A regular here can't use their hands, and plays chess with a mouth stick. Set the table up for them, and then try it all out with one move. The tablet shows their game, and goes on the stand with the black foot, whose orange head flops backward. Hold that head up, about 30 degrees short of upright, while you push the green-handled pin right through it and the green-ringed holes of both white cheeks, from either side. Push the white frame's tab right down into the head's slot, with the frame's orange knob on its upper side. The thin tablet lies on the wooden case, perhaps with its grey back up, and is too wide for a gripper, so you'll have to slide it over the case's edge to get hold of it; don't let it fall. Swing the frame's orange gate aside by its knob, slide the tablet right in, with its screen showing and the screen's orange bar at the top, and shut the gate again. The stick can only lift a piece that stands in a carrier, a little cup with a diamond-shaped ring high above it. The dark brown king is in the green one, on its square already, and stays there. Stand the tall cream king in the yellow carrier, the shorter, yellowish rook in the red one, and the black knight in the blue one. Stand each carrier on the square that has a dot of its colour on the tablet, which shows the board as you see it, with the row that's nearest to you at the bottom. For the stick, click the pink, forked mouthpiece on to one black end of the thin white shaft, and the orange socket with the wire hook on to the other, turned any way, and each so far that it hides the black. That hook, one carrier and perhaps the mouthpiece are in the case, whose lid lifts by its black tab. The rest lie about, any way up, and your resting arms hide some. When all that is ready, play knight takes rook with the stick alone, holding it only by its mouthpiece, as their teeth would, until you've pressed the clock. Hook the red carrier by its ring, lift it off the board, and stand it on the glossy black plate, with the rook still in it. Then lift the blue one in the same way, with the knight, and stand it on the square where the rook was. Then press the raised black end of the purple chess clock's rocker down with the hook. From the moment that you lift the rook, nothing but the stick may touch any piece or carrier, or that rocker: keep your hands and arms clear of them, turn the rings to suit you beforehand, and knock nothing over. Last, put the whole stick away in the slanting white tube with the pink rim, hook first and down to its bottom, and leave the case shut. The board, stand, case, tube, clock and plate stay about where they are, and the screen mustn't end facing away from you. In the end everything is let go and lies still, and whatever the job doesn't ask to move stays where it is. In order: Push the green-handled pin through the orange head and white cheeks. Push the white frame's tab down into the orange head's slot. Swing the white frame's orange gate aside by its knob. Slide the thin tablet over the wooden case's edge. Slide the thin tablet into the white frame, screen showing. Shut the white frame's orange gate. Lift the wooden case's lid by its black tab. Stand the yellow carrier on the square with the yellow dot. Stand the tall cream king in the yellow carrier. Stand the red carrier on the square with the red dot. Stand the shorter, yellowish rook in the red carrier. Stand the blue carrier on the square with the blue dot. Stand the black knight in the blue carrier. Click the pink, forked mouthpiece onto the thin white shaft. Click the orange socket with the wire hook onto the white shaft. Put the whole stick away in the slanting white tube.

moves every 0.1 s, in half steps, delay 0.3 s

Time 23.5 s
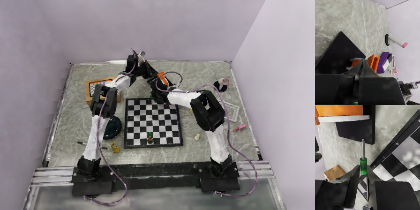C559 R498730410496574567542563434014 L503717442576534556555421474000

R493476513506496499490 L497510499
R493476513506496499490 L497510499
R493476513506496499490 L498510501
R493476513506496499490 L498510501
